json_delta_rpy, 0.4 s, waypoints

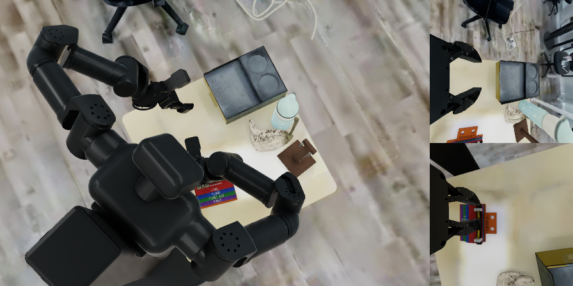R 153 -8 58, 0 -1 -100, 85 -53 0, 41. L 331 241 133, 49 -18 -86, -34 -94 0, 75. Camera 9 -213 1981, 14 14 -98, 69 -72 0

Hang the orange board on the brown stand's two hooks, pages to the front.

{"right": {"position": {"x": 49.5, "y": 3.6, "z": -11.5}, "rotation": {"roll": 0.0, "pitch": -0.1, "yaw": -0.3}, "grip": 0.89}, "left": {"position": {"x": -0.1, "y": -0.1, "z": -0.2}, "rotation": {"roll": 0.0, "pitch": 0.0, "yaw": 0.1}, "grip": 0.72}}
